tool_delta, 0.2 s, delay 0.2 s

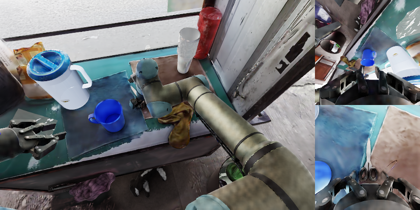R -64 746 417, -10 99 14, 81 0 59, 87. L -304 492 177, 41 75 52, -78 0 62, 45. Camera 1607, 0 88 48, 100 0 0

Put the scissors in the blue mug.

R500500500500500500442 L500500500500500500499
